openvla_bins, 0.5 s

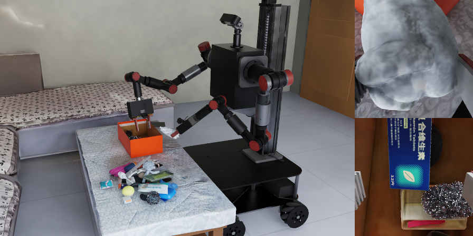R -194 54 2022, 14 98 13, -84 19 -51, 70. L -7 81 1901, -64 50 58, 48 -33 81, 57. Camera 869, 0 -94 -34

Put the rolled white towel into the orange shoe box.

128 128 128 128 128 128 255 134 105 157 128 164 150 164
